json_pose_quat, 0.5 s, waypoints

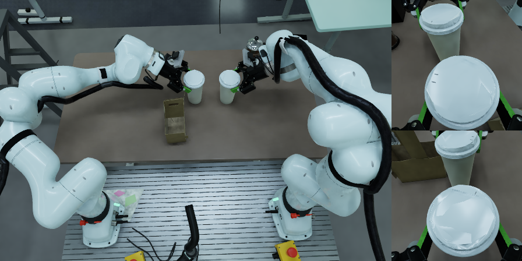R 482 -168 131, 2 81 -59, 100 -3 -1, 89. L 483 2 136, -17 -79 -59, -98 20 0, 89. Camera -222 -8 1124, 43 0 -90, -3 -100 -1
{"right": {"position": [0.482, -0.168, 0.131], "rotation": [0.318, -0.641, -0.620, -0.321], "gripper": 0.089}, "left": {"position": [0.483, 0.002, 0.136], "rotation": [0.354, 0.564, -0.690, 0.285], "gripper": 0.089}}

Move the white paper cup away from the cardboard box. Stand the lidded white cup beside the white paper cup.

{"right": {"position": [0.483, -0.163, 0.127], "rotation": [0.318, -0.640, -0.620, -0.324], "gripper": 0.038}, "left": {"position": [0.484, -0.003, 0.132], "rotation": [0.353, 0.564, -0.689, 0.286], "gripper": 0.040}}
